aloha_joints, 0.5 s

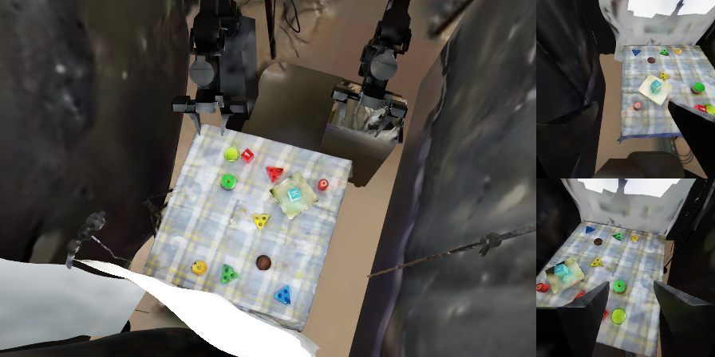R joints 16 98 92 -36 -1 0, 466 -111 245, 71 22 -67, 29 -96 -1, 54. L joints 0 69 73 -45 0 0, 348 254 276, 76 1 -65, 1 -100 0, 86. Camera 853 177 1327, -28 -9 -96, -32 95 0
[0.007, 1.208, 1.275, -0.779, -0.002, -0.002, 1.00, 0.284, 1.712, 1.610, -0.627, -0.013, -0.006, 0.62]

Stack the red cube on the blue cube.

[0.007, 1.208, 1.275, -0.779, -0.002, -0.002, 1.00, 0.011, 1.267, 1.317, -0.763, -0.020, -0.010, 0.63]
